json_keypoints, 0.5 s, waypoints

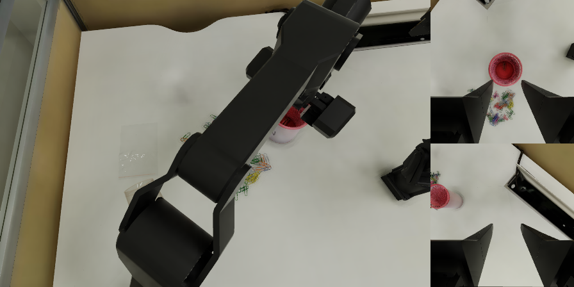R 255 -411 216, 30 15 -94, 37 -93 -3, 50. L 230 -111 162, 16 -28 -94, -92 -38 -4, 50. Camera 49 141 598, 36 -16 -92, -43 -91 0
{"right": {"points": [219.3, -428.2, 329.4, 241.7, -378.4, 217.0, 267.9, -443.1, 215.2]}, "left": {"points": [210.7, -76.7, 275.1, 197.8, -124.1, 160.2, 262.4, -97.7, 163.2]}}

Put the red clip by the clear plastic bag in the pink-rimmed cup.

{"done": true}
